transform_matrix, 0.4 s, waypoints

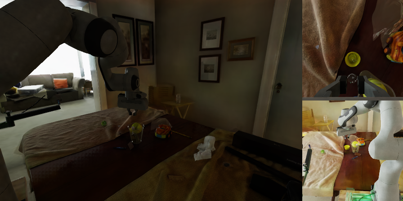R 610 314 144, -4 -3 -100, 47 -88 0, 17. Camera 117 -427 480, 64 72 -27, 75 -66 0
matrix: 0.879 0.474 -0.041 0.610 0.474 -0.880 -0.027 0.314 -0.049 0.004 -0.999 0.144; gripper: 0.017

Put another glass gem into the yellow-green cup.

matrix: 0.868 0.496 -0.012 0.617 0.496 -0.868 -0.002 0.322 -0.012 -0.005 -1.000 0.090; gripper: 0.013
